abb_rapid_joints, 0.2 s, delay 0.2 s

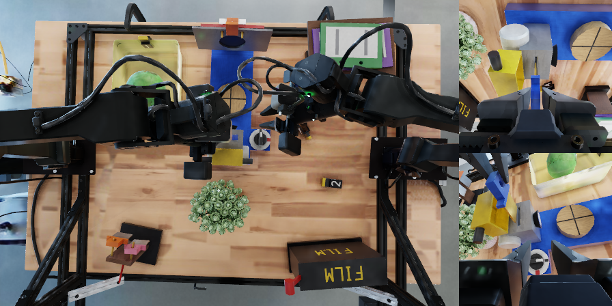R joints -21 84 58 -23 -20 -1, 83 -76 164, -10 69 -71, 96 -11 -24, 24. L joints 7 101 94 -56 3 6, 39 32 196, -1 -44 -90, 100 -1 -1, 12. Camera -14 -5 737, 3 2 -100, 2 -100 -2
T_ROB_R: MoveAbsJ [-20.5,83.6,58.1,-23.5,-19.6,-1.5], vmax, fine, tool0;
T_ROB_R: g_MoveTo 24.2;
T_ROB_L: MoveAbsJ [6.5,100.6,93.5,-56.1,3.2,6.4], vmax, fine, tool0;
T_ROB_L: g_MoveTo 12.0;

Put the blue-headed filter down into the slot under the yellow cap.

T_ROB_R: g_MoveTo 24.5;
T_ROB_L: MoveAbsJ [6.1,102.1,94.6,-56.7,2.1,7.0], vmax, fine, tool0;
T_ROB_L: g_MoveTo 0.0;
